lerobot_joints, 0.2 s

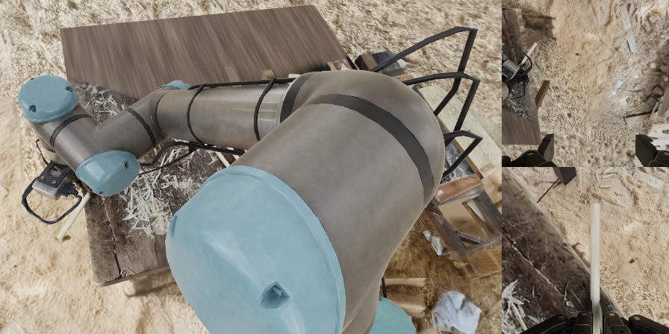R joints 116 -62 106 -134 -90 67, 468 72 14, 0 0 -100, 66 75 0, 11. L joints 72 -126 111 -103 -82 -16, 374 354 440, 49 -2 -87, 0 100 -2, 87. Camera 74 4 763, 40 -34 -85, -37 -91 19
{"right_j1.pos": 115.5, "right_j2.pos": -61.9, "right_j3.pos": 105.6, "right_j4.pos": -133.7, "right_j5.pos": -90.2, "right_j6.pos": 66.9, "right_grip.pos": 12, "left_j1.pos": 71.8, "left_j2.pos": -126.4, "left_j3.pos": 110.8, "left_j4.pos": -102.7, "left_j5.pos": -82.4, "left_j6.pos": -16.3, "left_grip.pos": 99}

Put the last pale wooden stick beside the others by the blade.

{"right_j1.pos": 115.3, "right_j2.pos": -62.8, "right_j3.pos": 105.1, "right_j4.pos": -132.0, "right_j5.pos": -89.8, "right_j6.pos": 66.7, "right_grip.pos": 0, "left_j1.pos": 71.8, "left_j2.pos": -126.4, "left_j3.pos": 110.8, "left_j4.pos": -102.7, "left_j5.pos": -82.4, "left_j6.pos": -16.3, "left_grip.pos": 99}
